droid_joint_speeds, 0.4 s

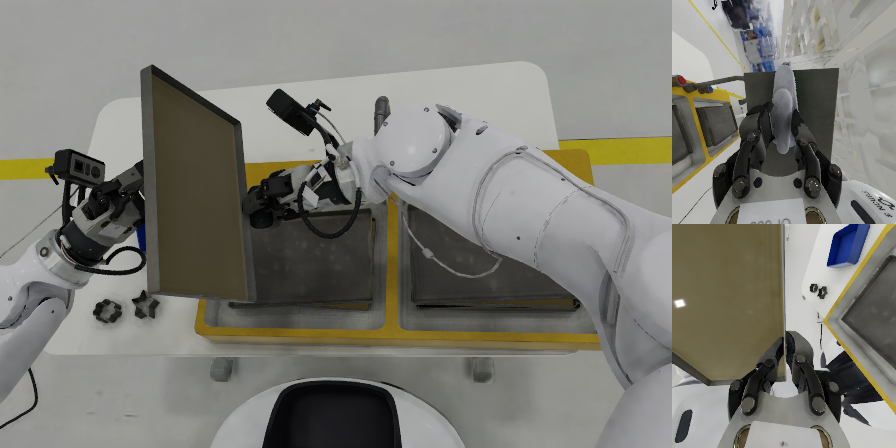R joints -20 -55 -8 -72 56 -19 47, 439 18 299, -7 95 -32, 22 -29 -93, 2. L joints 87 -54 -65 -94 -35 -23 -29, 464 115 367, 61 -76 23, -22 11 97, 22. Camera 145 -211 867, 42 17 -89, 4 -98 -17

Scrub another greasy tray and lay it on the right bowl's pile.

[0.00, 0.00, 0.00, 0.00, 0.00, 0.00, 0.00, 1.00, 0.39, 0.12, -0.03, -0.31, 0.13, -0.13, 0.17, 1.00]
